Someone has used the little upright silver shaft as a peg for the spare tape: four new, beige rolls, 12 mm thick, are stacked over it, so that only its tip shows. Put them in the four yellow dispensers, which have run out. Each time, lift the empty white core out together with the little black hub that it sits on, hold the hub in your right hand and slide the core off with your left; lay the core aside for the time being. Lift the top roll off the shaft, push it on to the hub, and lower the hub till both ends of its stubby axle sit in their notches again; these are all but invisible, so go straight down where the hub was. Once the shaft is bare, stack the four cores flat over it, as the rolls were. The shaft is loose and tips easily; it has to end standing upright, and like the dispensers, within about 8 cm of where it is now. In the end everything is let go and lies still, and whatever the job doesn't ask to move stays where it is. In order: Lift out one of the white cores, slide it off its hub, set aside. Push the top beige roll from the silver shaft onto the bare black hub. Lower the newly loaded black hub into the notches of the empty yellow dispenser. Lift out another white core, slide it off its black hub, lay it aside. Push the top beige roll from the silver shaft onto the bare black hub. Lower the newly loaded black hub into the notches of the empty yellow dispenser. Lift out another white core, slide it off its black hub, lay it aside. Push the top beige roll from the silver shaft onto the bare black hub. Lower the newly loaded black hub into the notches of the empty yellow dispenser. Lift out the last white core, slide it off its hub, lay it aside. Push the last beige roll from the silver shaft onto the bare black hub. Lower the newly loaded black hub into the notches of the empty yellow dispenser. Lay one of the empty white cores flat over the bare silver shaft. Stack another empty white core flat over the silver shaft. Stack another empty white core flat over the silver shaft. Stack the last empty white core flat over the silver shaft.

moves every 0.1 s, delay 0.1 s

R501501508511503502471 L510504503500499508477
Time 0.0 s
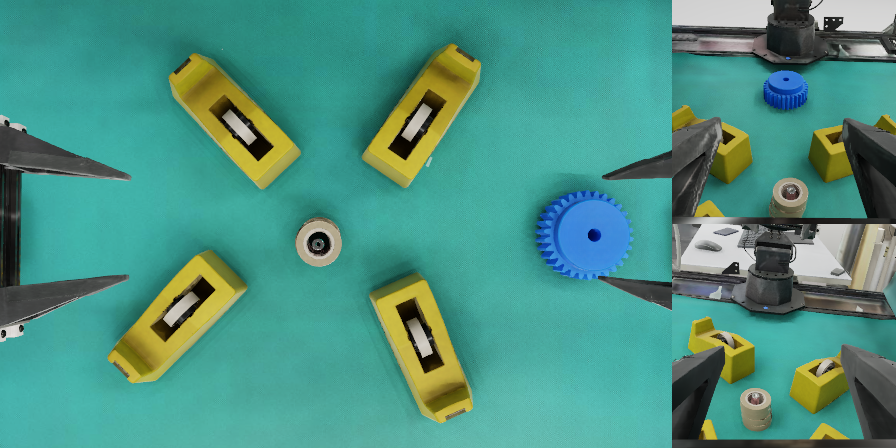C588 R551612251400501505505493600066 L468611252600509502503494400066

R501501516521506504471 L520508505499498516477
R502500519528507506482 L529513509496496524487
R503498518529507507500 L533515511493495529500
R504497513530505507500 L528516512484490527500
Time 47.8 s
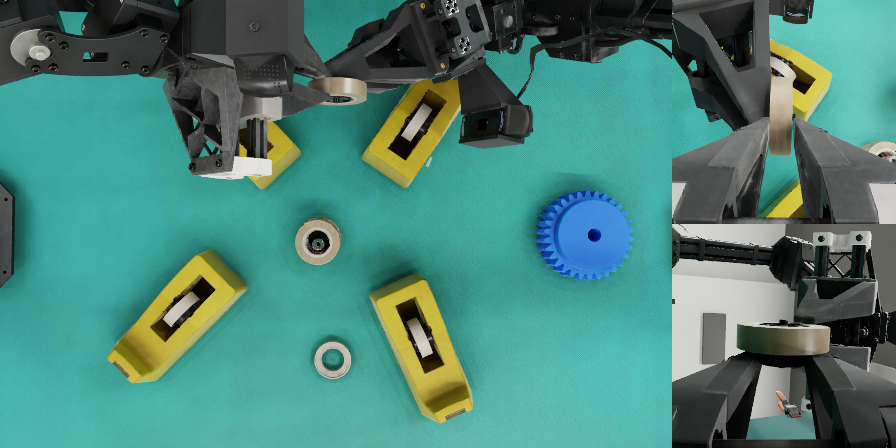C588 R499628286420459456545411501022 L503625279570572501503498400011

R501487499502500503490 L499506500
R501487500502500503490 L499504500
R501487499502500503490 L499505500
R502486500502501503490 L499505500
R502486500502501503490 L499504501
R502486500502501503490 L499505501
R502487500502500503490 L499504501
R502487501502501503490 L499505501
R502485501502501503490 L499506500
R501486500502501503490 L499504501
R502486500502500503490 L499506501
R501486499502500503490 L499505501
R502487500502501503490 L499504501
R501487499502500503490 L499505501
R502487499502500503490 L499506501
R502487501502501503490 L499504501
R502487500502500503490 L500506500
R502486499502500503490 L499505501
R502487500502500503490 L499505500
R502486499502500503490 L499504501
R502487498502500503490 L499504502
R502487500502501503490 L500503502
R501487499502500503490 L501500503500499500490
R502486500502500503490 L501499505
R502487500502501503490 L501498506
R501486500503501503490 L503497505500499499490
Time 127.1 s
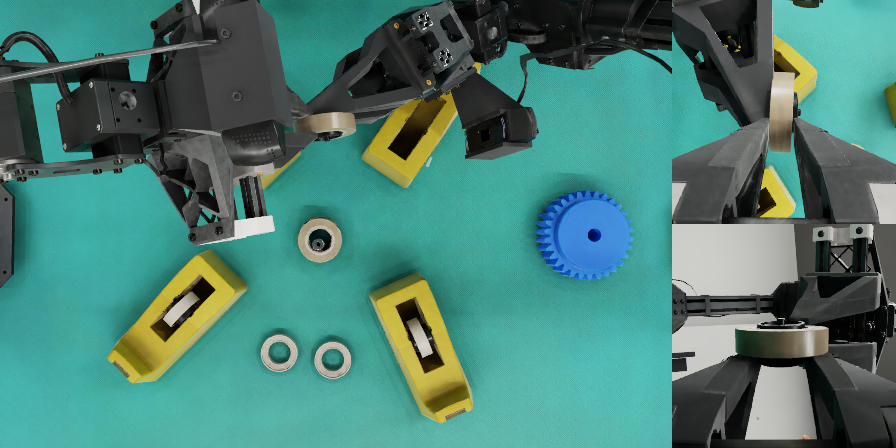C588 R496625277425462446537408513035 L500622272567573513521498402012

L502500499
L502498499
hold
L501498500
L502498499
L501498500
R510503505 L502497499
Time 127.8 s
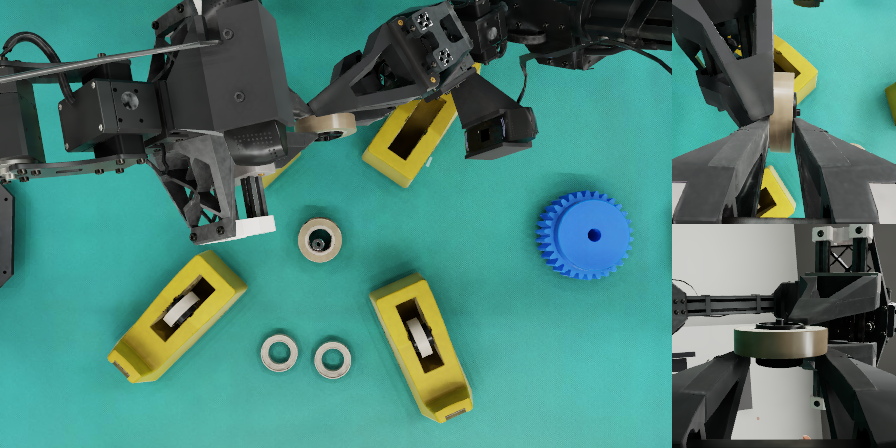C588 R496625277425462446537408513036 L500622272567573513521498402012

R521508511
R540510505500503498500 L508499503500494503490
R553510500500506496500 L515502503499488506490
R560502484501509495500 L521507506497482511490
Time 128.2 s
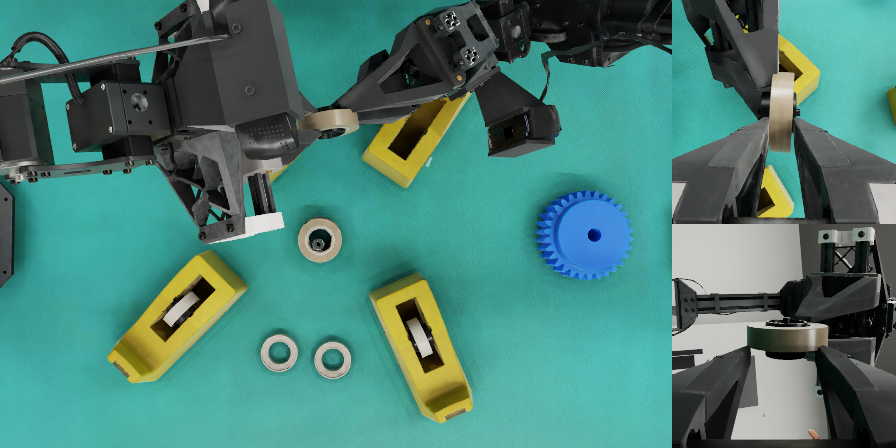C588 R507629279422464448534407513036 L502623273563575517529497404012

R561497472502510494500 L524510507496478514490
R562494467502511493500 L526512507495476516490
R561495467502512492500 L526511507494476515490
R561497469501513491500 L525512509492475514490
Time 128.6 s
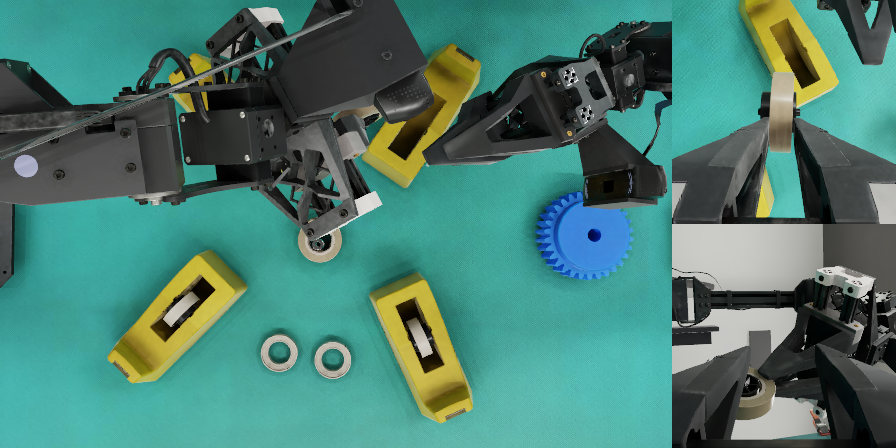C588 R528627267414472457528404507036 L510629276542587526557498418012

R561498469501513491500 L524511511490474513490
R560499470500513490500 L523512510489474512490
R558500472500513490500 L523512509488474511490
R549502477500511491500 L523522511492483506490
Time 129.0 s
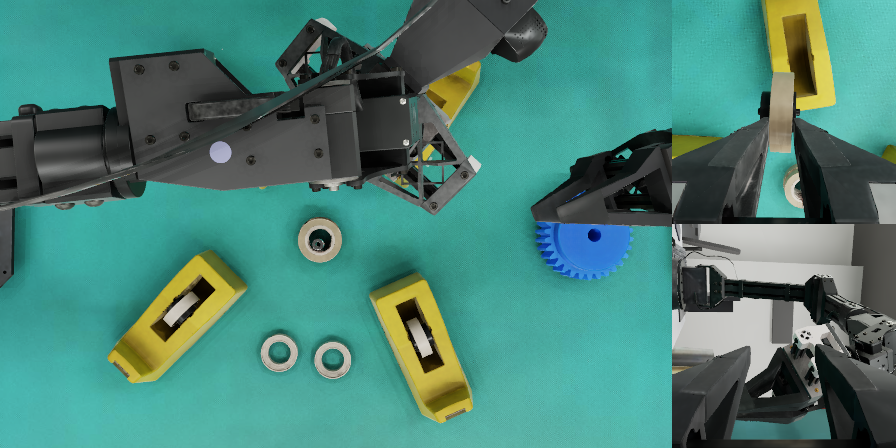C588 R549624255407481469519402502036 L518636279518595523580499440012

R540504480500510493500 L525531510496492502490
R523507490500507495500 L518534509499498500490
R509508497499503496500 L511532505500499500490
R502507501499501497500 L504523504
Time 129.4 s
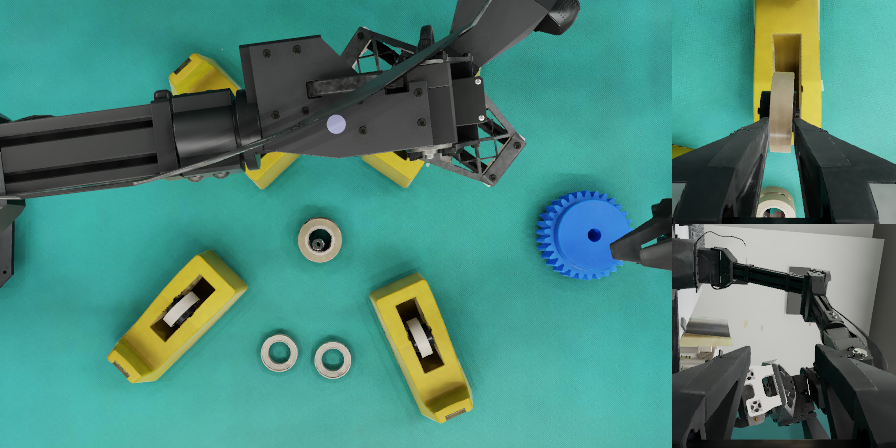C588 R559623250404485476516401498036 L525649282514597521584500445012

R500506502498501497500 L500519502
R499507503498501497500 L498510502
R499507503498501498500 L497502502
R499506502498501498500 L496498502
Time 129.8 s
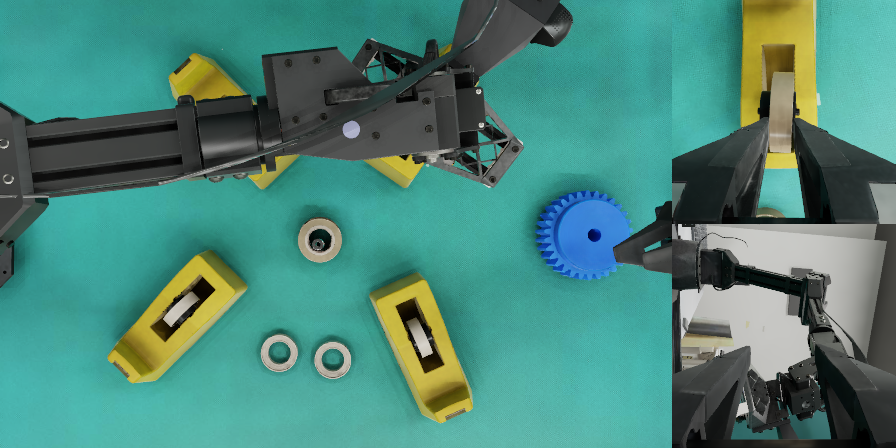C588 R560623249404485476516401498036 L526655282514597521584500446012

R499507504497501498500 L496498502
R499506503498501498500 L496497502
R499506502498501497500 L496496503
R499506503498501497500 L496497503
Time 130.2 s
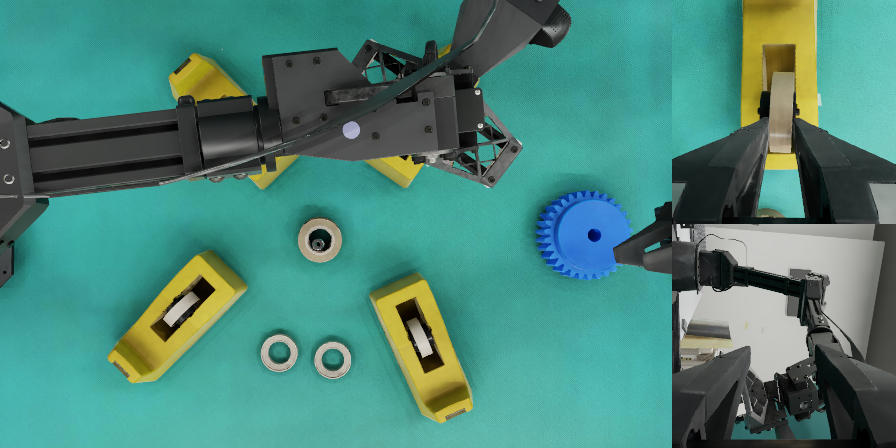C588 R560623250404485476516401498036 L526655282514597521584500446012

R499506503498501498500 L496496502
R499506503497501498500 L497496502
R499506503498501498500 L497496502
R499507503497501497500 L497496501
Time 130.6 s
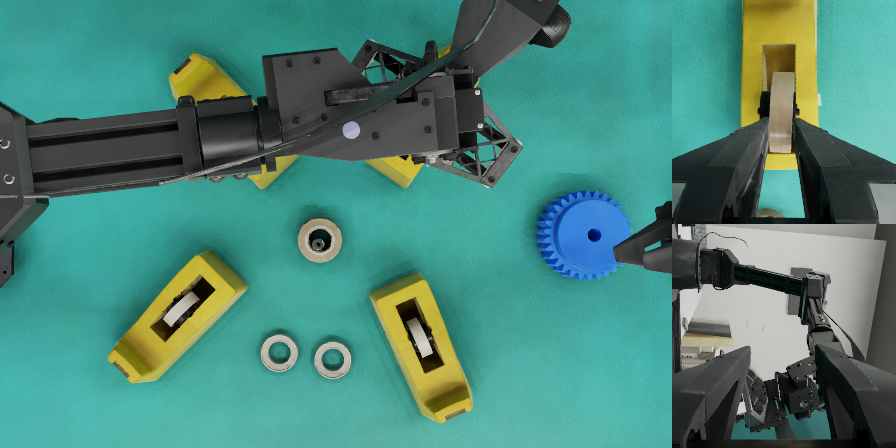C588 R560623250404485476516401498036 L526655282514597521584500446012

R499506503498501498500 L497495502
R499506503498501498500 L497496501
R499507503498501497500 L497496502
R499506502498501497500 L497497502
R498506503498501498500 L497495502
R498506503497501498500 L496497502
R499506503497501498500 L497495502
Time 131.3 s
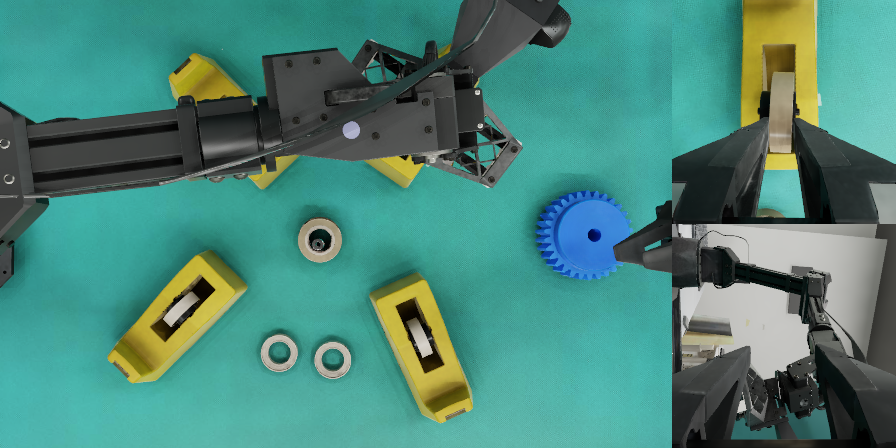C588 R560623250404485477516401498036 L526655282514597521584500446012

R499506503498501498500 L497496502
R499507502498500497500 L497496502
R499507502498500497500 L497495502
R499506503498501497500 L497495502
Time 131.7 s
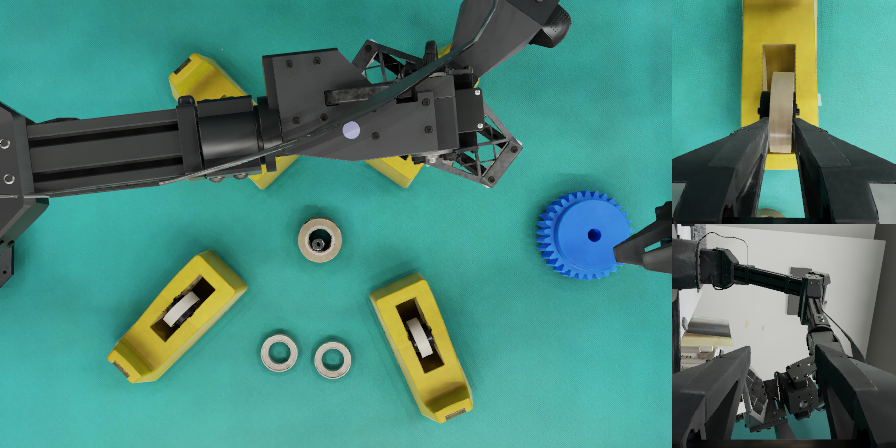C588 R560623249404486476515401497036 L526655282514597521584500446012

R499506504497501498500 L498494501
R498505504497501498500 L496496501
R499506503497501498500 L496495502
R498505504498502498500 L497494502
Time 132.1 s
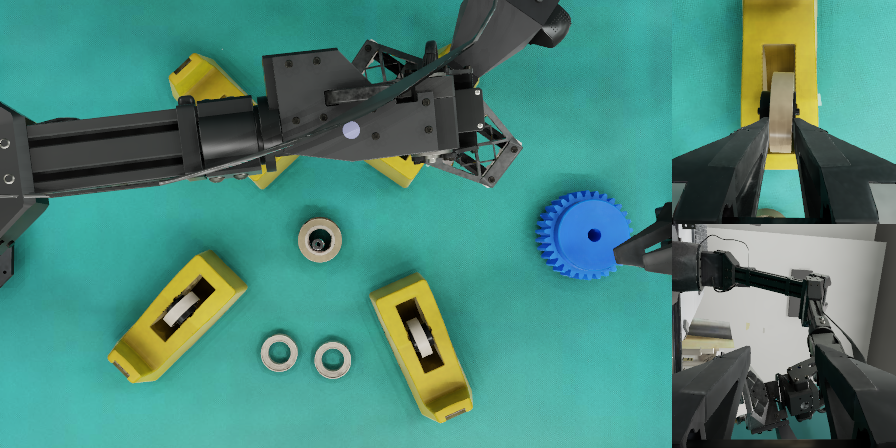C588 R560623250404485476515401498036 L526655282514597521584500446012

R498506503498501498500 L497496502
R499506502498501497500 L497495502
R499506503498501497500 L496495503
R499505503 L497495502
